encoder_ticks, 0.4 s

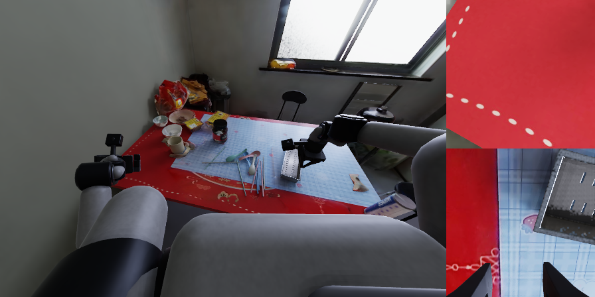R joints -36 81 -44 -136 -6 52 -69, 413 -268 191, 0 0 -100, 98 -18 0, 26. L joints 28 28 51 -147 21 74 -16, 410 468 200, 70 33 -63, 25 -94 -22, 89. Torso joints 650. Base. Camera 61 59 627, 71 1 -71, 1 -100 0
1643,2967,1549,499,1977,2636,1261,26,2371,2368,2623,380,2286,2885,1869,89,650,0,0,2048

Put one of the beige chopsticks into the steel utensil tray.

1643,2967,1549,499,1977,2636,1261,26,2371,2368,2623,380,2286,2885,1869,89,650,20,5,2059
